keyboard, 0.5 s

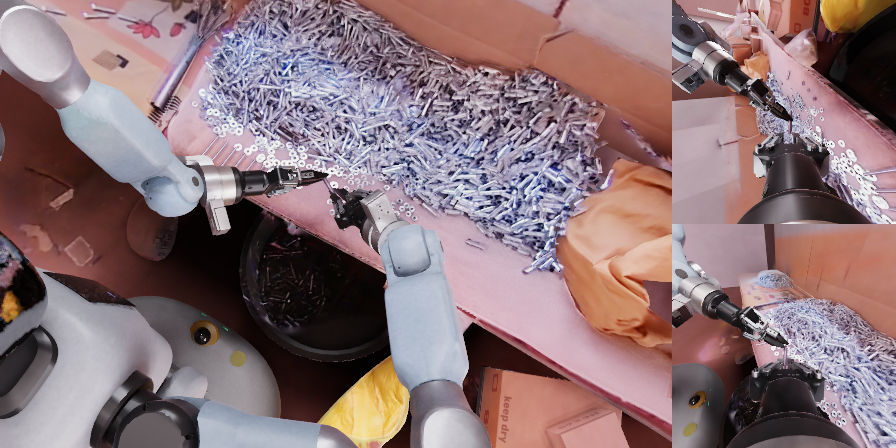R -4 1124 430, -44 66 61, 82 1 57, 9. L -29 1110 457, 89 38 24, -40 92 3, 21. Camera 1231, 0 95 31, 100 0 0

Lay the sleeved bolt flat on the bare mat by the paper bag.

R> d44 f6 s31 k1 e1 l1 x9 L> a31 r15 w8
